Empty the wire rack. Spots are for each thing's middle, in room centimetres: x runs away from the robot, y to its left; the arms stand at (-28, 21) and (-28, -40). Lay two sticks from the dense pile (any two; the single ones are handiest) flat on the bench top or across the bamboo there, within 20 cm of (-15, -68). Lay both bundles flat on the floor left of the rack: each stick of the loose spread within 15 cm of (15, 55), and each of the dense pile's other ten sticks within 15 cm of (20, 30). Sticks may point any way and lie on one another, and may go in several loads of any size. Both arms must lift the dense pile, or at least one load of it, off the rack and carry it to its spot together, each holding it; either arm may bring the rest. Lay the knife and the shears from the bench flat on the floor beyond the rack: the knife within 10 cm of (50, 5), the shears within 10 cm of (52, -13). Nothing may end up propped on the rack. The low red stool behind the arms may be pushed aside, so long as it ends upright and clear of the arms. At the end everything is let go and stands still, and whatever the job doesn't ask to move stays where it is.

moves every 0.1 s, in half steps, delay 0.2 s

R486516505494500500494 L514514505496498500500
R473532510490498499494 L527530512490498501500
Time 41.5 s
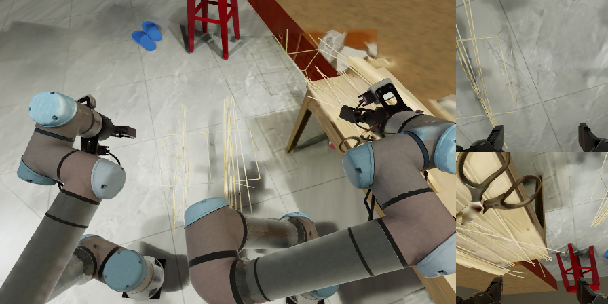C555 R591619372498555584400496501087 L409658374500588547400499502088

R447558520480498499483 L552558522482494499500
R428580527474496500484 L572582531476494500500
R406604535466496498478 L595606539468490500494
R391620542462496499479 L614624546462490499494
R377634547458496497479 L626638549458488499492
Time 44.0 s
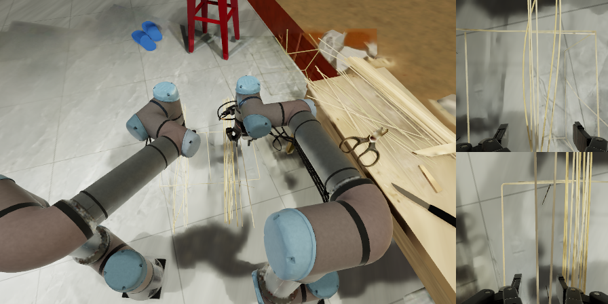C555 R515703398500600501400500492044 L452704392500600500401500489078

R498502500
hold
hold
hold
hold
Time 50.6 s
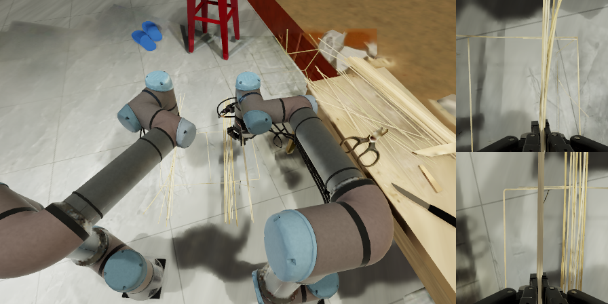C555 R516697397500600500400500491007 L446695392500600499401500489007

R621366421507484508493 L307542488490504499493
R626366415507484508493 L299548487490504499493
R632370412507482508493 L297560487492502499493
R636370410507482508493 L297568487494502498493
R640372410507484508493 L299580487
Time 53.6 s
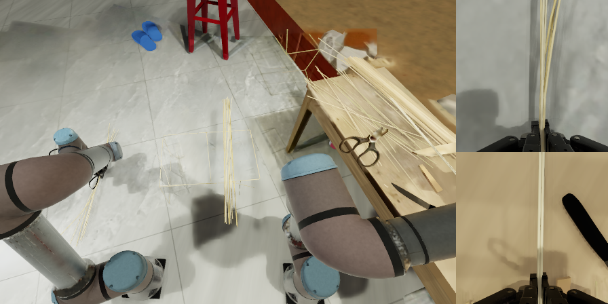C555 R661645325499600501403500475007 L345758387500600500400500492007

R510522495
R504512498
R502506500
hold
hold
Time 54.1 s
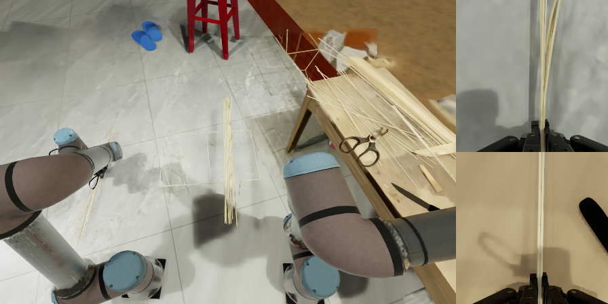C555 R664651323500600501403500475007 L345758387500600500400500492007

hold
hold
hold
hold
R500496500500502500523 L500498500500500500533
R500496500500500500523 L500498500500500500533
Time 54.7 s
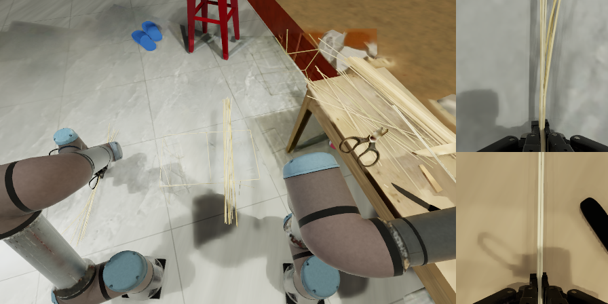C555 R664651323500600500403500476007 L345758387500600500400500492007

R500492500500500500523 L500494500500500500533
R500492500500500500523 L500492500500500500533
R496466500498500500511 L502468502500500500521
R494442500 L504444502500500500506
R452424507492504499509 L527410510500500500505
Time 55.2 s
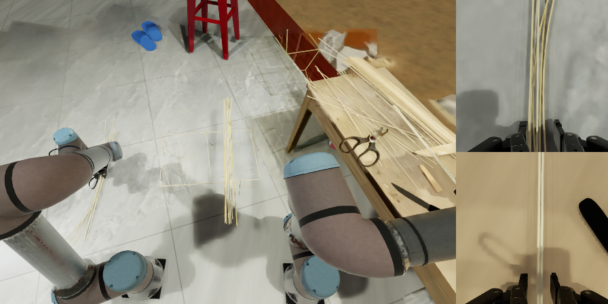C555 R664650323500600500403500476030 L345757387500600499400500492037

R413416512486506499509 L552382520500500500505
R361430520480508497519 L589368534500500498509
R321446523474510498518 L619360541498502496509
R295468527472512498521 L644362550498502496512
R281486528470512498520 L660366555498502496512
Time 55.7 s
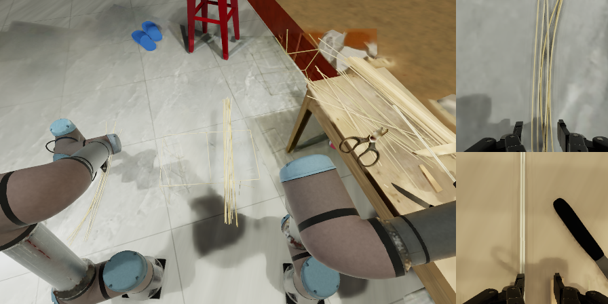C555 R655641324500600495402499478038 L350744389500600499400500492044

R275506528472512498518 L673374558498502496513
R271520529472512500517 L681382559496502496512
R274536530478510500513 L687390561496502496511
R274546532480510501512 L691398562496502496510
R278560536486510501507 L695408564496502496507
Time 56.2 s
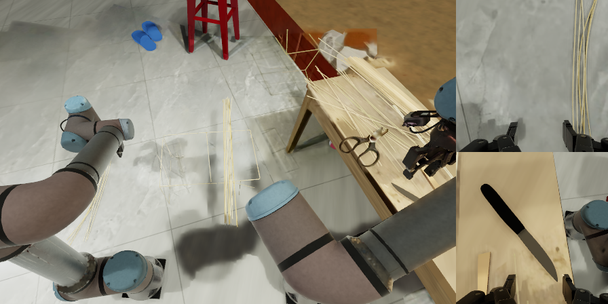C555 R623638330499598480401496485063 L374724398502600498400502493059

R280570538492508503507 L699416564496502496507
R284584540498508502500 L705428563
R288592539504508504500 L707438563
R292602541510506503500 L711452563496502500500
R294610541516506503500 L713462563
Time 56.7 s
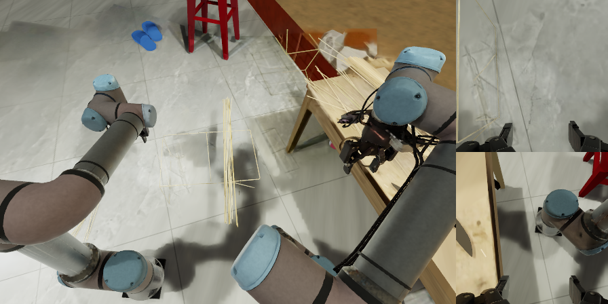C555 R590647336498597474401495490073 L403710407504600496400504493069

R298616539520506503500 L715472563494502502500
R298622537524506500500 L717478562
R300626535530506500500 L717484562494502502500
R302628532532504500500 L717486562
R304630530536504499500 L717492562494500502500
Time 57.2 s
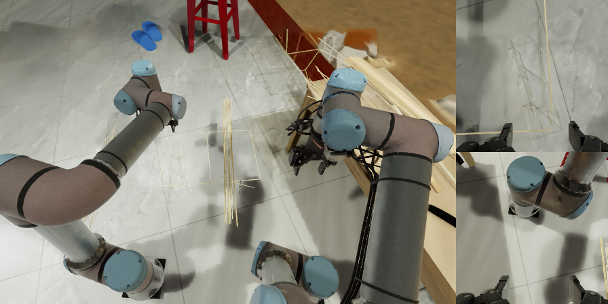C555 R559664342496598483400495493073 L434704417504600494400503494069

R306632530538504499500 L717494562
R308634528542504499500 L717498562494500504500
R309634526542504499500 L717500560494502504500
R325626523540502499500 L703504556496502504500
R339616520538502499500 L690504552
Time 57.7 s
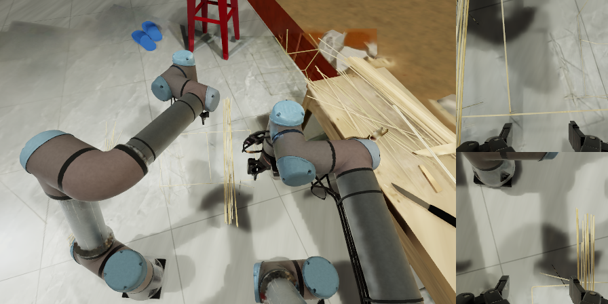C555 R530683348497600502400497494073 L466702427503600492400502494069

R365598516532502498500 L661506542
R387584512528502498500 L637506536496500502500
R422558508520502499500 L596506525
R452538503512500499500 L561506516
R474522500506500500500 L535506508
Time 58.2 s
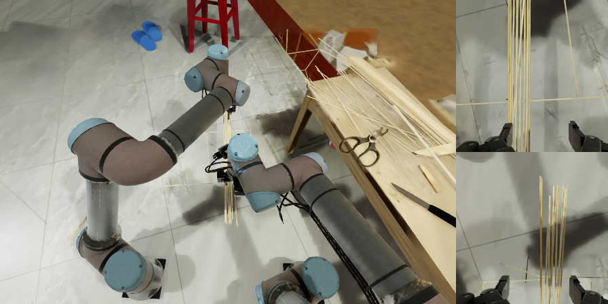C555 R508699352499598520400500495073 L492702434501600491400500495069

R488512499 L518506503
R494508498 L510506501
R498506498 L506506500
R500504498 L502504500
hold
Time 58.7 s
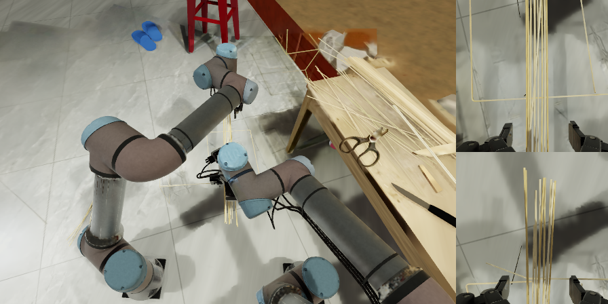C555 R503702352499597524400500495073 L498702436500599489400500495069

hold
hold
hold
hold
hold
hold
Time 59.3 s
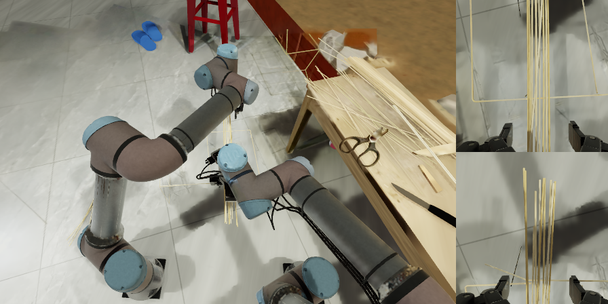C555 R503703352499597524400500495073 L499703436500599489400500495069

hold
hold
hold
hold
hold
hold
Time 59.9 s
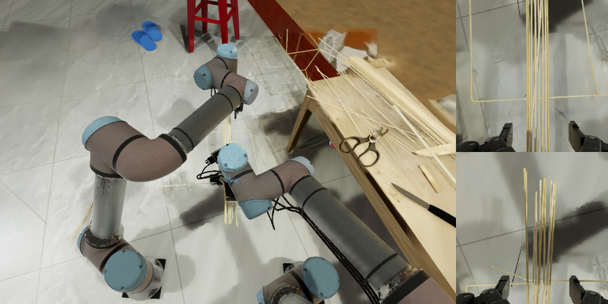C555 R503703352499597524400500495073 L499703436500599489400500495069

hold
R498522500 L500522500
R496544498 L502544500
R496568498 L502568500
R498588496 L502584500
R498586496 L502584500
R500580496 L500580500
R500558496 L500560500
R500538496 L500542498
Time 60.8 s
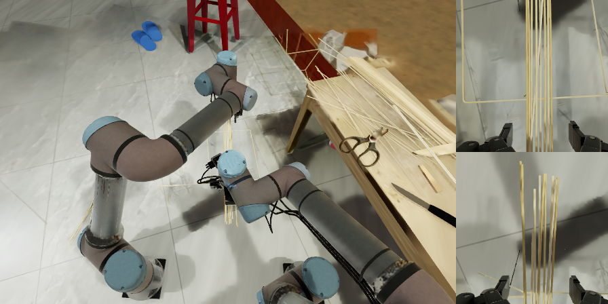C555 R502712352499597524400500495073 L499711436501599490400500495069

R500522498500500500460 L500526498500502500460
R500512498500500500460 L500518498500502500460
R500508498500500500460 L500512500500502500460
L500508500
R500500498500500500460 L502506500500500500460
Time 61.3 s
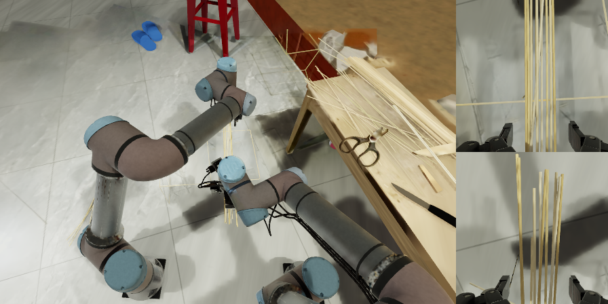C555 R502718352499597524400500495065 L499716436501599490400500495061

R500498500500500500460 L500504500500500502462
R500496500500500500467 L500504500498500502471
R500496500500500500467 L500502500498500502471
R500496500500500500481 L502500498498500500480
R500496500500500500485 L502500498500500500480
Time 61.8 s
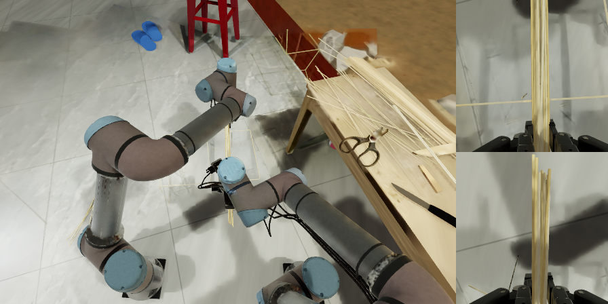C555 R502718351499597524400500495017 L499717436501599490400500496020

R500496500500500500485 L502500500500500500480
R500498502500500500485
hold
hold
hold
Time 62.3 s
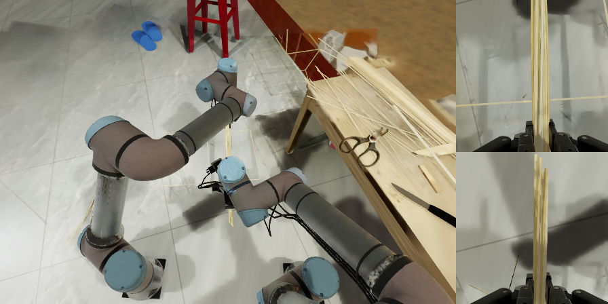C555 R502718351499597524400500495015 L499717436500599489400500496019

hold
R500490502 L500488500
R500478500 L500476500
R500452500 L500448498
R502428500 L500424498
R500414500 L500408498
R500408500 L500400498
R502428500 L500420498
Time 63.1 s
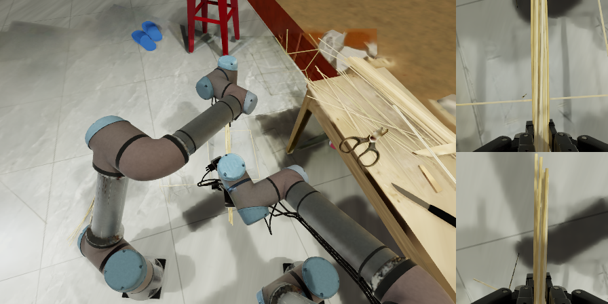C555 R502713351499597524400500495015 L499713436500599489400499496019

R502450500 L500442498
R502470500 L500464498
R502484500 L500476498
R500492500 L500484498
L500488498
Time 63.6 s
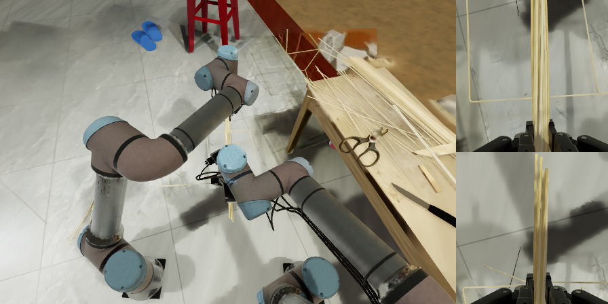C555 R502704351499597524400500495015 L499704436500599489400499496019

L500492500
L500496500
hold
hold
hold
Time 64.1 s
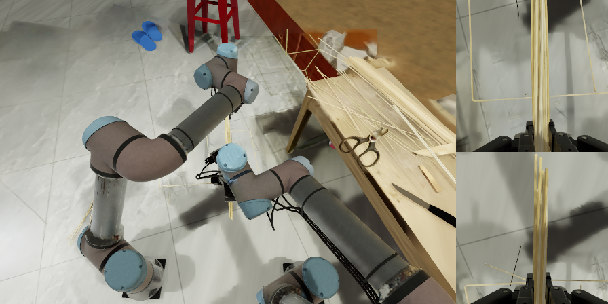C555 R502702351499597524400500495015 L499702436500599490400500496019

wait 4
R478506496504500506490 L479492493504500504490
R455506491509500509490 L457482489507500510490
R413506484515500519490 L416462480513500517490
R378506479520500527490 L384444472518500525490
R346504473524502532490 L357428466524500532490
R323502471527502536490 L341418459527502536490
R307500470529504538490 L332414456527502540490
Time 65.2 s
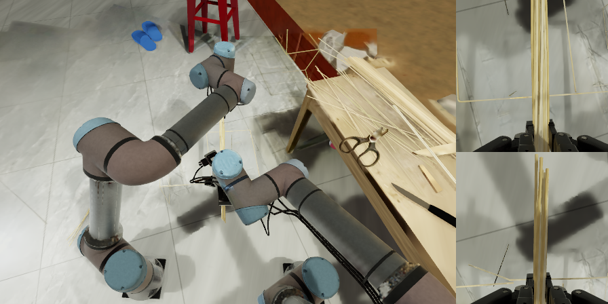C555 R494702350493595529400494495015 L490697435494600495400494496019

R299500468529506540490 L332412454527504540490
R295500471527506540490 L332420452525504538490
R293498471525506538490 L332426452525506536490
R292504473521504535490 L328446454520504533490
R292508473518504531490 L322464457516504531490
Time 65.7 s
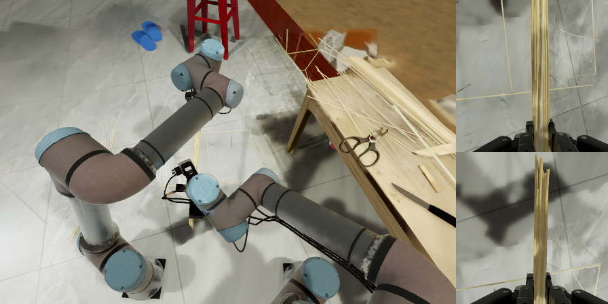C555 R465702346476587542403475495014 L466684429474596509403475495019

R300522474512500523490 L315494463510500523490
R308532474507498518490 L309520470505496518490
R332546476498492506490 L312554478496492506490
R352558479494490498490 L316582483492488499490
R380568483487486489490 L327610492485486489490
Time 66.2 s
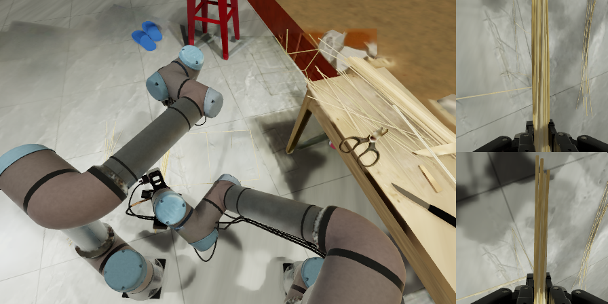C555 R435704342464579549408462493014 L439679423461591517408462493019

R403576485483484483490 L339630496481482481490
R423584490478482478490 L354648501478482478490
R437588493476482474490 L364664502474482474490
R446594496476482472490 L376674503474482472490
R450600500476482472490 L384680502474482472490
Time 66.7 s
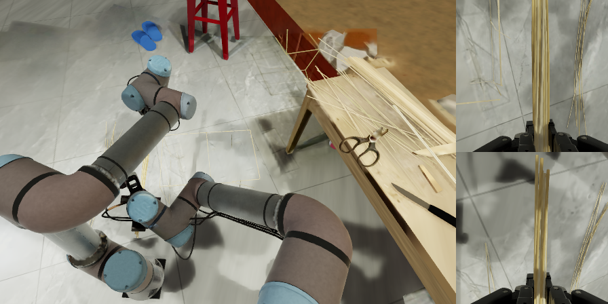C555 R417713340465584541406466489014 L414694423465593508407466489019

R454610501476484474490 L396686504476484474490
R456620503478486476490 L404692501478486476490
R462636503480488477490 L420698500482488477490
R468648502485490481490 L432702499485490481490
R476654502489494485490 L450692498489494487490
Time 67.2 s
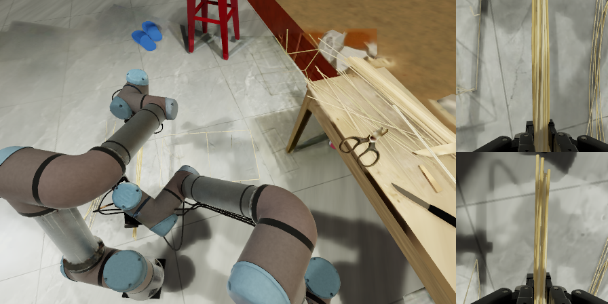C555 R409728340474593528404478484014 L397720423479597493404478484019

R484656501491496491490 L466682496491496491490
R492636499496498494490 L478652496496498494490
R496618498 L488626495
R500584498 L494588494
R504556498 L496558494
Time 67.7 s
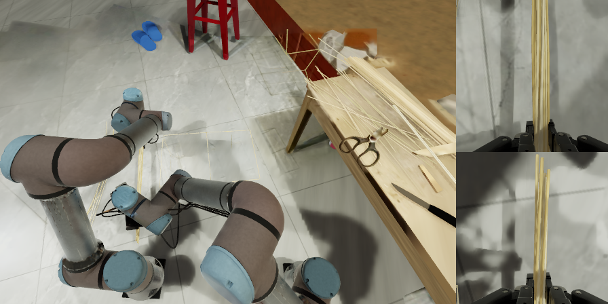C555 R405748340480596521403484482014 L390747424486598487403484482019

R504534498 L498534494
R504522498 L498520494
R504514498 L498514494
R504512498 L498510494
R504510498 L498510494
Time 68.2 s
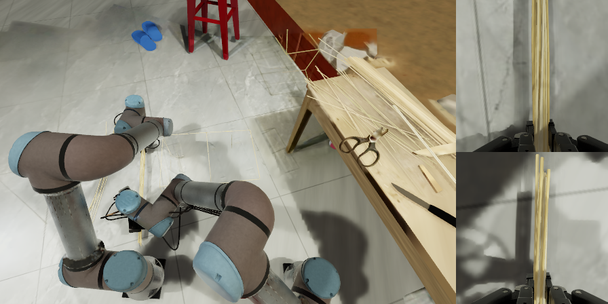C555 R405756340480596521403484482014 L390755424486598488403484482019

R504510498 L498508494
R504510498 L498508494
R504510498 L498508494
R504510498 L498508494
R504510498 L498508494
R504508498 L498508494
R504508498 L498508494
R504508498 L498508496
R504508498 L498508496
R504508498500500498531 L500508496498500500526
R504506498500500498531 L500506496498500500526
R504504498500500498531 L500502496498500500526
R504500498500500500531 L500500496498500500527
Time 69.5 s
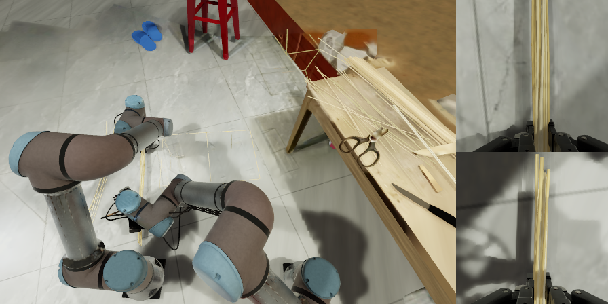C555 R405756340480596521403484482014 L390755424486598487403484482019

R506474496498500500520 L498472498500500500517
R508448495498502500505 L498446498
R539414489496508496500 L494400498
R569390485496516494500 L488360497
R611376478493524492500 L480340495
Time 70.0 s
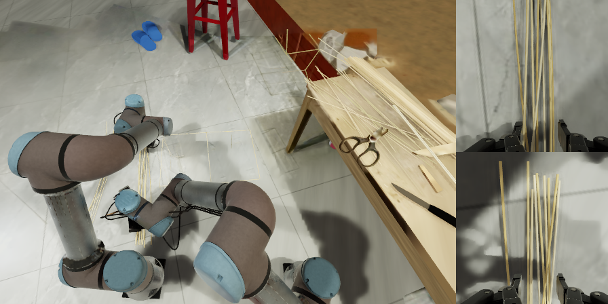C555 R406754340481596521403484482045 L390753423486598486403484482045

R646372471491532489500 L473330494
R670374466489538487500 L471346492
R686378462487542487500 L471364492
R696384460485544487500 L477404494
R702390459483546487500 L486438497
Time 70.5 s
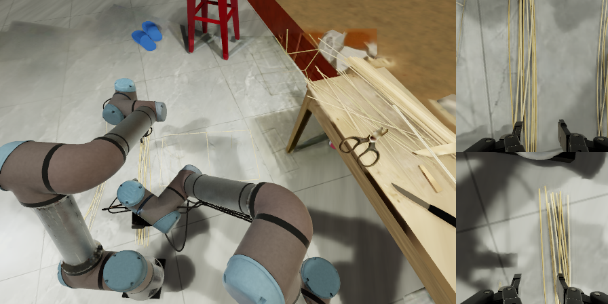C555 R422735337488597520401488495045 L387731423486598486403484482045

R706394459483546487500 L490466499
R705396457481548487500 L494484500
R708398459481548487500 L496492500
R708398461479548487500 L498496500
R708398463479548487500
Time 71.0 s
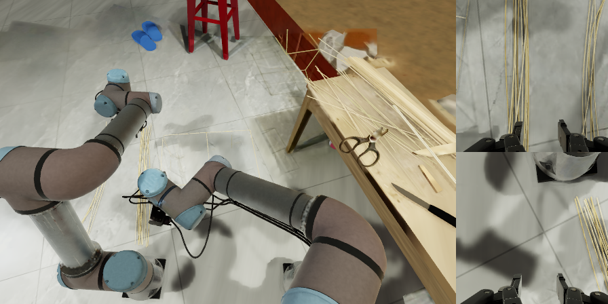C555 R451717332498599513402496519045 L385722422486598486403484482045

R708398465477550488500
R706398469475550488500
R706398471473550488500
R705398473471550488500
R705398475471550490500
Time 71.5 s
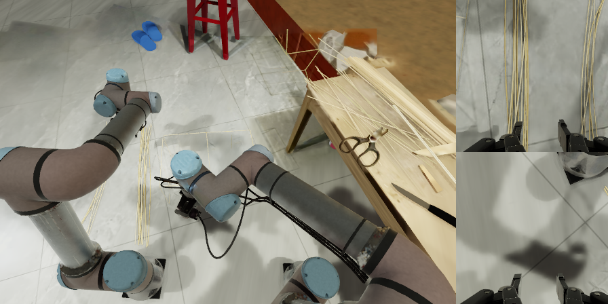C555 R483701328507600501410505544045 L385721422486598487403484482045

R703394481469550490500
R703394483469550492500
R702394487467552492500
R702392489465552492500
R700392492464552495500
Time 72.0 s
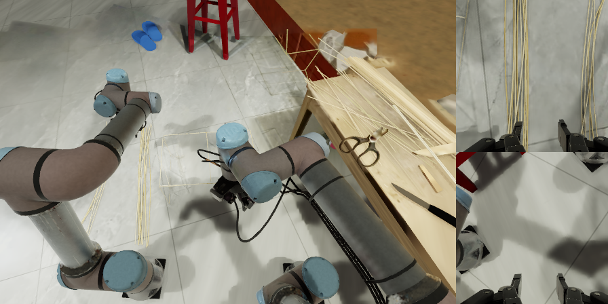C555 R514685325511598484425519564045 L385721422486598487403484482045

R700392496464554495500
R702394495466554498500
R702394495468556498500
R704398491474560502500
R704400489478562502500
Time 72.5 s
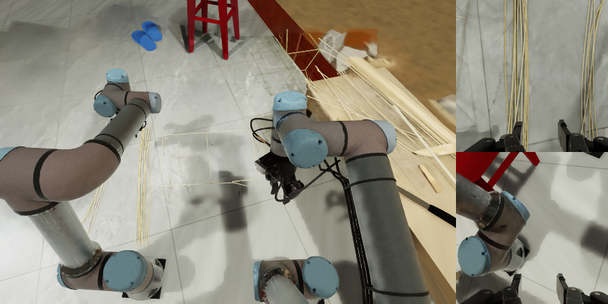C555 R545669325507593464446534577045 L385721422486598487403484482045

R705404483486566503500
R707408479492568503500
R709414473502570502500
R710418467508572499500
R712424459518576495500
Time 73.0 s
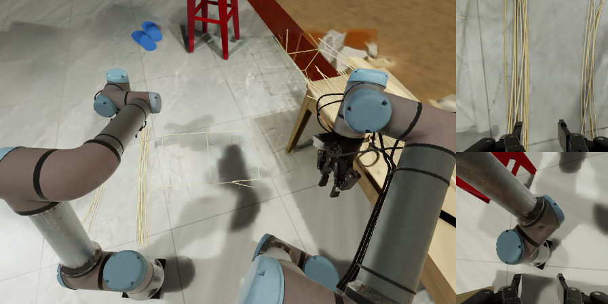C555 R576654324492589455473541587045 L385721422486598487403484482045

R713428452523580490500
R711436447531582482500
R710442443536584475500
R696450440538582467500
R684458439537578463500
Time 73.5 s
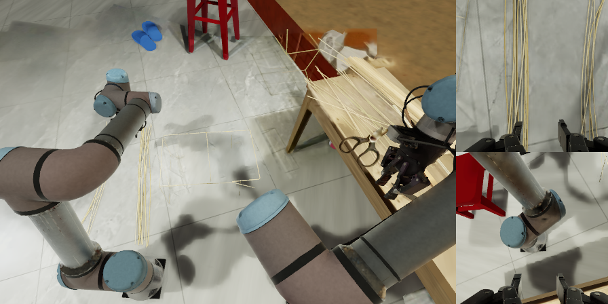C555 R607642318480593470511533594045 L385721422486598487403484482045

R660464442531570462500
R641470448527564462500
R615476456520554466500
R596480463516546471500
R566488475511532479500
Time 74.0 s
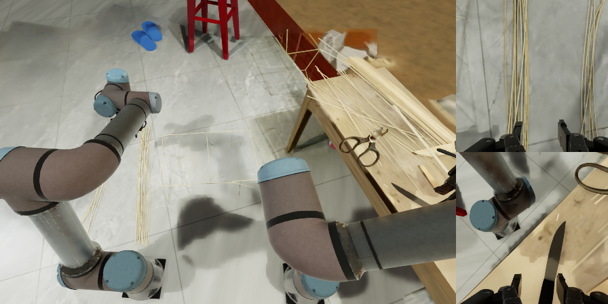C555 R633636310490599493550511586045 L385721422486598487403484482045

R543494485507520487500
R524500492504510494500
R512502497
R506502500
R504504500
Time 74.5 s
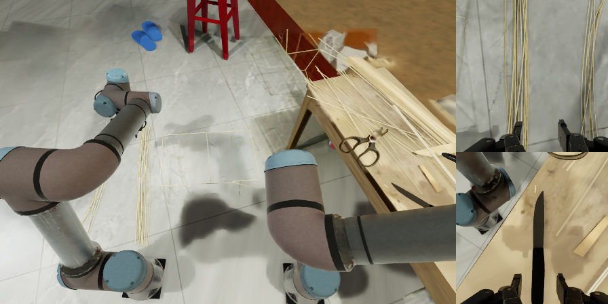C555 R643633306500600500564501577045 L385721422486598487403484482045

R502504502
R502502502
hold
hold
hold
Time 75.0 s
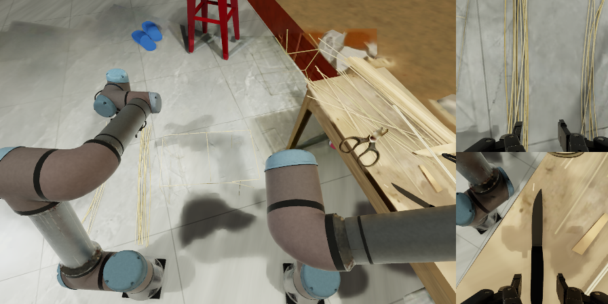C555 R644634306500600500565500576045 L385721422486598487403484482045

R502526498
R504550494
R505578492
R505596490
R503594492
R502588494
R502562496
R500540496
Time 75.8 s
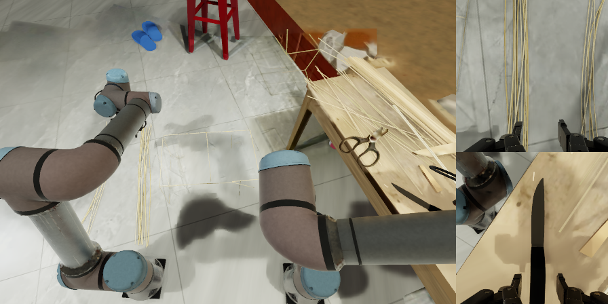C555 R644645306500600500564500576045 L385721422486598487403484482045

R500522498500500500460
R500510498500500500460
R500504498500500500460
hold
R500500498500500498471
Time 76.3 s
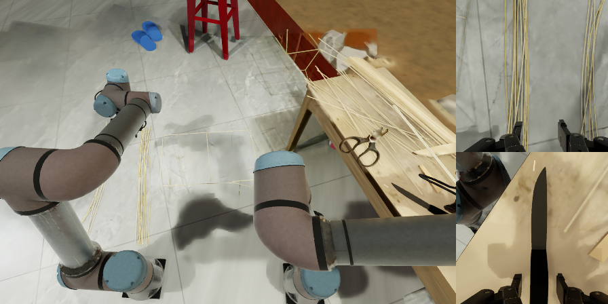C555 R644651305499600500564500577037 L385721422486598487403484482045

R500500498500500498476
R500500498500500500476
R500500500500500500476
hold
hold
